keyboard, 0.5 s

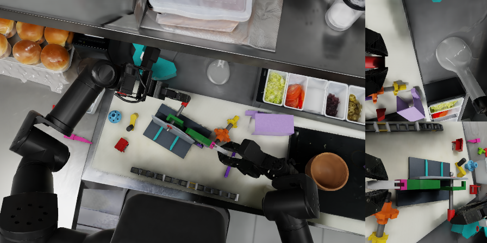R 133 1002 144, -58 74 35, 52 0 85, 15. L 13 1013 333, 73 68 -1, 62 -68 -38, 20. Camera 1110, 0 97 24, 100 0 0

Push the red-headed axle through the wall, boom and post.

R> x15 L> r1 w1 i1 l1 x15
